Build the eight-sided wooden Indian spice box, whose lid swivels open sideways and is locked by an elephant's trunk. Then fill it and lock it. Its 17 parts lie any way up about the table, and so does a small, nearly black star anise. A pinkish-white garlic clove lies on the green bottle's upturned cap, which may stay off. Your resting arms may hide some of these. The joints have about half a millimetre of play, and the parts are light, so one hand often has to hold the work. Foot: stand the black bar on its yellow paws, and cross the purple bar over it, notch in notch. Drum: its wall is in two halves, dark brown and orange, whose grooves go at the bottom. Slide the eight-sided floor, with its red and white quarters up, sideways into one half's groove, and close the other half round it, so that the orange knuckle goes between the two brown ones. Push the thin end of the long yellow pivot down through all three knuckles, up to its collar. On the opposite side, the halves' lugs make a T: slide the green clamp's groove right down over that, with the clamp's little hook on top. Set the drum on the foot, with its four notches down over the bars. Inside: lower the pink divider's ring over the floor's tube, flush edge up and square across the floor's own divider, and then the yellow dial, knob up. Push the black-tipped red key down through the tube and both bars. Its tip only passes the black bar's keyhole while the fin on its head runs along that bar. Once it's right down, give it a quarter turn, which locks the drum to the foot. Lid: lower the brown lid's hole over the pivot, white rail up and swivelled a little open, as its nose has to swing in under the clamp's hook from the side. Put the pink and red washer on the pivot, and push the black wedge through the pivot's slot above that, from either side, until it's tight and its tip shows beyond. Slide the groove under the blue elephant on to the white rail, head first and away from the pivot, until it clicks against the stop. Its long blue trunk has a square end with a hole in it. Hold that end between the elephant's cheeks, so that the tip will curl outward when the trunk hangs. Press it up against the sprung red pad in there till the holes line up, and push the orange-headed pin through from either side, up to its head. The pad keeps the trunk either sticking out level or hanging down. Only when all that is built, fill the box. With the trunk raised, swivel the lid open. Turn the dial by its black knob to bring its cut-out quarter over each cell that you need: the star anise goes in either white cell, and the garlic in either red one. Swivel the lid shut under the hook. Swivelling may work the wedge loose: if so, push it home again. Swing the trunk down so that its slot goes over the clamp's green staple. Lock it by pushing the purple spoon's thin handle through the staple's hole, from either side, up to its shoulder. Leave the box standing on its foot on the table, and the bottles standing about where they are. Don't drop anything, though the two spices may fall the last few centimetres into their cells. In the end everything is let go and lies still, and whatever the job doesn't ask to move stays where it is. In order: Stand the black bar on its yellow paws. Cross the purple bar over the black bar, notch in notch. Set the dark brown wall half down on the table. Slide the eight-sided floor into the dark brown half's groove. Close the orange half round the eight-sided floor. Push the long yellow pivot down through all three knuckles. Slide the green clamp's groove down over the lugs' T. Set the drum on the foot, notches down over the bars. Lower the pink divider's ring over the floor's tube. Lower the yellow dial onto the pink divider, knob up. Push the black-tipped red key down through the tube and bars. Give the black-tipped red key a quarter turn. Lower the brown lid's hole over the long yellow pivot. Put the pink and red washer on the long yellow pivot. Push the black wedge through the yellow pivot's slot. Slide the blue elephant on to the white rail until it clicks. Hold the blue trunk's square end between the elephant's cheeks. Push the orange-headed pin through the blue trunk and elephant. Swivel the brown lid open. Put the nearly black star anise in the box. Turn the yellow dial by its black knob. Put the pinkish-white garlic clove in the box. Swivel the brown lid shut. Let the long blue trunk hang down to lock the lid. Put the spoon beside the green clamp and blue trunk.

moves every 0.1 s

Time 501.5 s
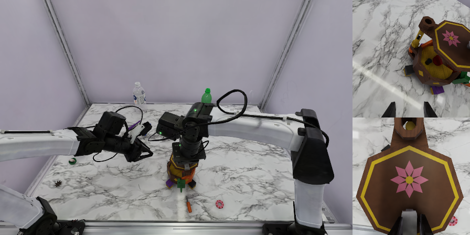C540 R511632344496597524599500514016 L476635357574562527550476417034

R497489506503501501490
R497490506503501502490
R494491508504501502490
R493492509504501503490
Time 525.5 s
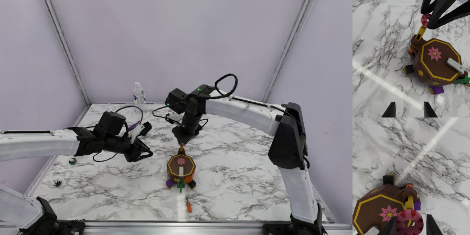C540 R507631368484597519573499569029 L476635357574562527550476417034

R496499501
R495498501
R496499501
R497499501
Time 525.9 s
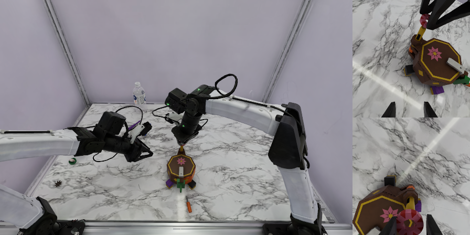C540 R507631368483597519573499569029 L476635357574562527550476417034

R498499501
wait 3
R500502501500501500490
R500505502500502500490
R500507502
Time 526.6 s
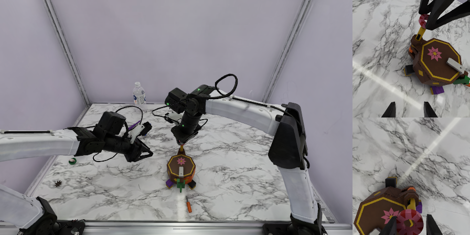C540 R506631369482596520572500569029 L476635357574562527550476417034

R500509502
R501510501
R501510501
R501511501
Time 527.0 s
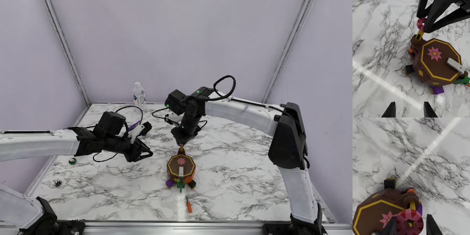C540 R506633369482596519573500569029 L476635357574562527550476417034

R501510501
R500507501
R500505501
R500503500
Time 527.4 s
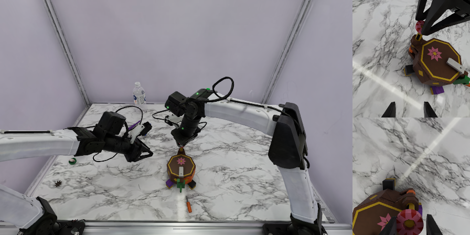C540 R506635369482596519573500569029 L476635357574562527550476417034

R501503500
R501503500
R500503500
hold
hold
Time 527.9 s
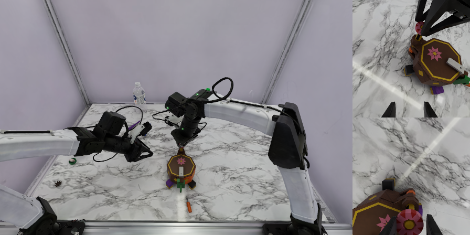C540 R506635369482597519573500569029 L476635357574562527550476417034

hold
R500504500
R499507499
R499510499
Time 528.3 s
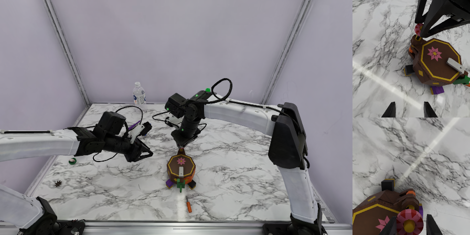C540 R506637369483597519573500568029 L476635357574562527550476417034

R499510500
R498507500
R498506500
R498506500
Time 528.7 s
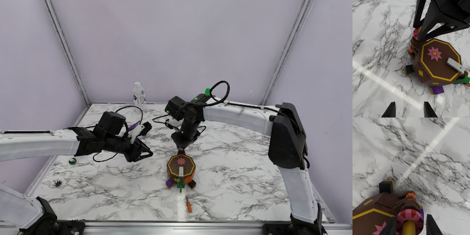C540 R506640369483597519574500568029 L476635357574562527550476417034

R499506500
R499505500
R499503500
R499503500
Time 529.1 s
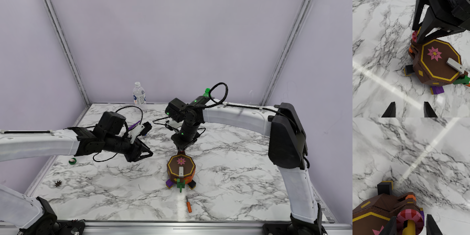C540 R506642369483597519574500568029 L476635357574562527550476417034

R499503499
hold
hold
hold
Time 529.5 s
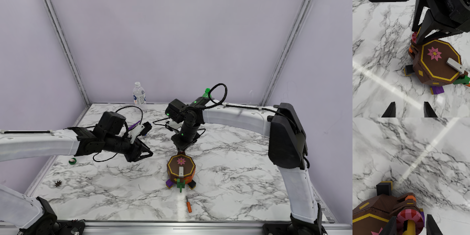C540 R506642369483597519574500568029 L476635357574562527550476417034

hold
hold
R499499500501500499520
R500499500501500499520
R500499501501500499516
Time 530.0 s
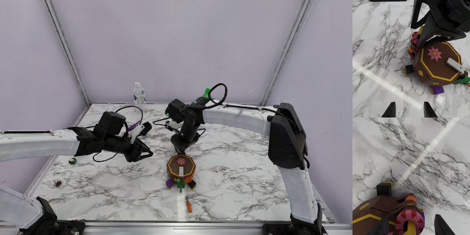C540 R506642369482597519574500567047 L476635357574562527550476417034

hold
hold
hold
R500499500
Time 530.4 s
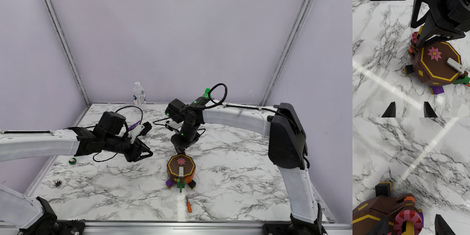C540 R506642369483596520574499567047 L476635357574562527550476417034

R500498499
R499498499
R500497499
R499497499
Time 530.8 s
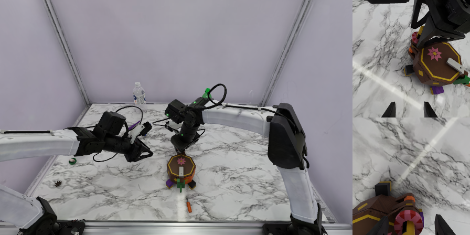C540 R506643369484597520574499567047 L476635357574562527550476417034

R499496500
R499497501
R499498500
hold
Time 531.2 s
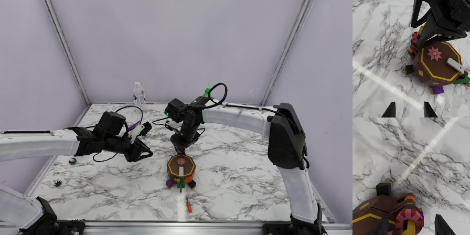C540 R506642369483597520574499568047 L476635357574562527550476417034

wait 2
R501495499
R502490497
R504481496
R505474494
R510464491501500503500 L499503512496496505494
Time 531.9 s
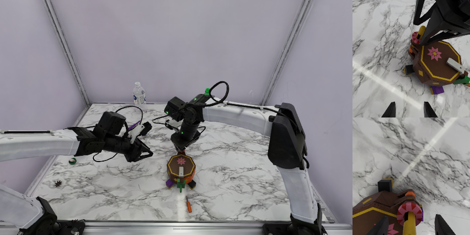C540 R507639368484597519574498568047 L476635357574562527550476417033

R514455488502500504500 L498507524492492509494
R514457489502500504500 L499507525492492510500
R518452487503500505500 L496510525491491511500
R520453486504500506500 L490513523490490513500
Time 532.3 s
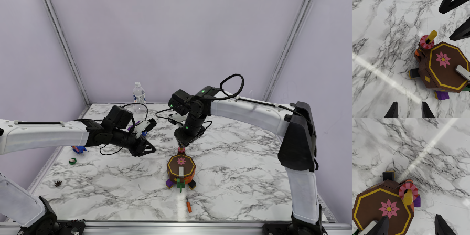C540 R510629366482596521574499568047 L478635362568568526555475420029

R524452484504501506500 L488513526490488514500
R532455485504502506500 L487514528489488515500
R540462486503503505500 L484516526489487516500
R544472488503503504500 L482517524488488516500
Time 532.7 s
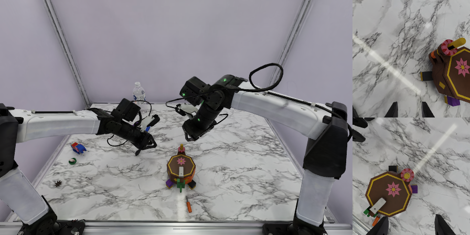C540 R517615362476593526574501567047 L478638370558578525564476427029

R548482493503504504500 L480518522488488516500
R551487496504505504500 L479518520488488517500
R550490497505505505500 L478518519488488517500
R546496501506505506500 L477517518488488517500
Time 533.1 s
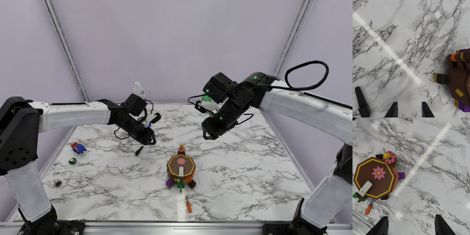C540 R533611360476592530579501561047 L476641376545586522573478435029

R543503504507505506500 L475517517488489517500
R542510506507505506500 L473518515488489518500
R539516506507505506500 L472518513488489518500
R537518506508504506500 L471518511488489519500
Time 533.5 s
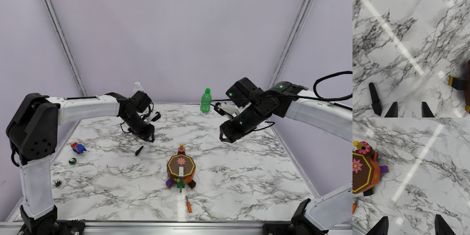C540 R548615360477590536584500554047 L472644382532593518580483443029

R534518505508504506500 L470517510488489519500
R530518504508503506500 L469516508488490519500
R524517503508502506500 L468515506488491518500
R519515502507501505500 L469513503489491516500
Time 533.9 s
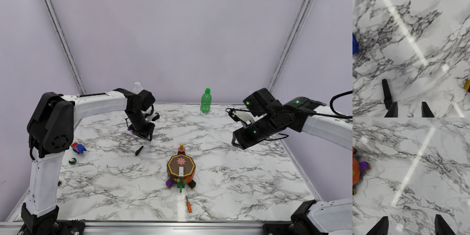C540 R560621360478588542588499548047 L468648386518598512586490449029

R514513502506500505500 L471511501490492515500
R510510503506500504500 L474509499492493513500
R504507503505499504500 L477510499492494511500
R500504502504498503500 L478512499493495510500
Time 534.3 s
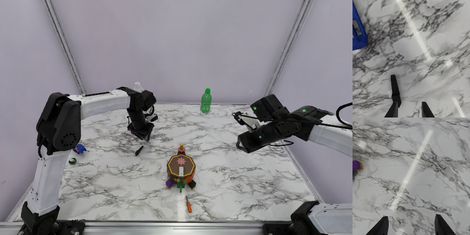C540 R564624360478586546589499546047 L465649387510599508588495453029

R497501502503498503500 L479513500493495510500
R498502502502498503500 L479513501494495510500
R498502501502498503500 L480512501494495509500
R498502501501497503500 L480511501494495509500
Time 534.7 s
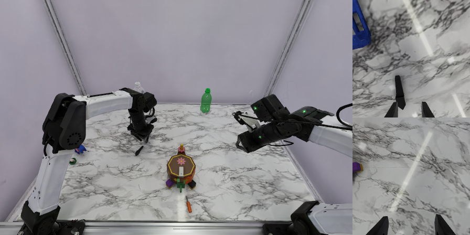C540 R564624360477585547589499546047 L463652387505600505589497455029

R498502500501498502500 L481509500495496508500
L483507500496496507500
L484505499496497506500
L486504499496497505500
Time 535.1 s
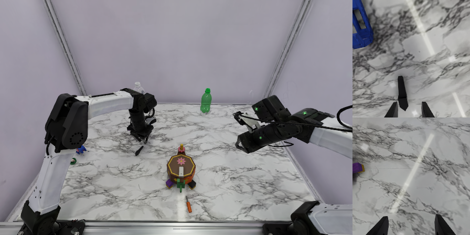C540 R564624361475585547588500547047 L462653388503600503590499456029

L486504499496497505500
L486504499497497505500
L487504498497497504500
L491502498498498503500
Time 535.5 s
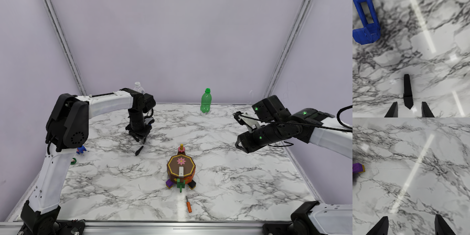C540 R564624361475585547588500547047 L459654388500600501591500458029

L496501498
hold
hold
L502499500
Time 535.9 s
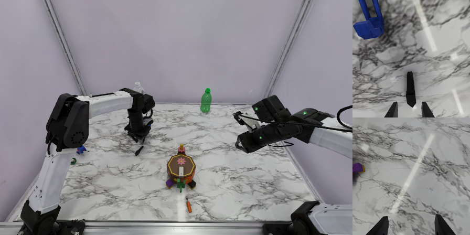C540 R564624361475585547588500547047 L458654387499600500591501458029

L502499500
L502499501
L502499501
L502499501
L502499500
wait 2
L499497494499498500500
L496495489498496500500
L494494486498494500500
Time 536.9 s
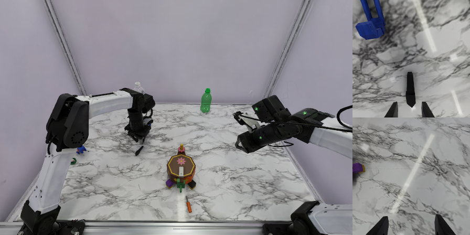C540 R564624361475585547588500547047 L458655387499600500592501460029

L493492483497494501500
L493491484498495500500
L496490486499496499500
L496492485499497499500
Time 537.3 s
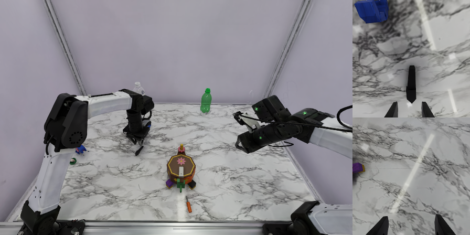C540 R564624361475585547588500547047 L457655385497600498593502465029

L497495485499497499500
L498497485
L499496488500498498500
L501494491
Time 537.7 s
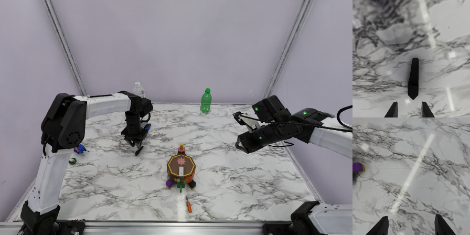C540 R564624361475585547588500547047 L455656382496600495594503467029

L503492494501499497500
L504491494
L503492494
L503492494
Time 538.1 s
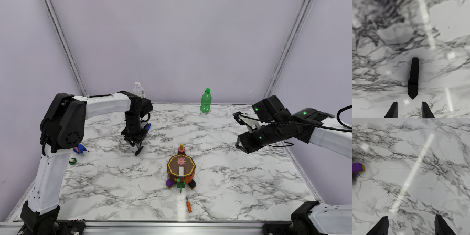C540 R564624361475585547588500547047 L455656381496600496595502468029

L503492495
L503495497
L502499498
L500502498
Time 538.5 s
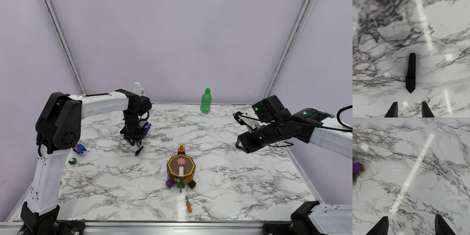C540 R564624361475585547588500547047 L455653381499600497595500468029

L499503499
hold
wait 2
L500509500
L500516499
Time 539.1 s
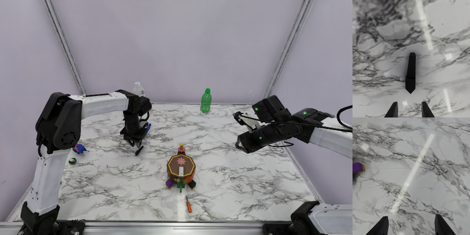C540 R564624360475585547588500547047 L455654381499600496595500468029

L500521498499501501500
L500518499
L502516502
L501517501
